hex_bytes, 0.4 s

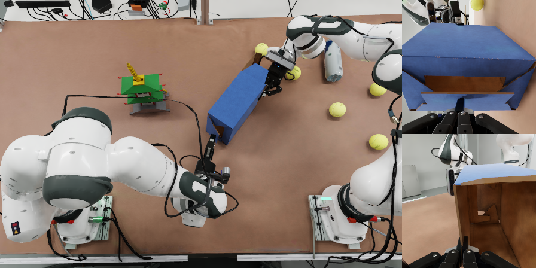R 239 921 514, -57 26 -78, -80 3 60, 4. L 35 924 333, 23 9 97, -2 100 -9, 0. Camera 1039, -1 94 35, 100 1 0

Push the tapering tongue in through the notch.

800800800800800800FFF84D7EB8C1807807807FFB
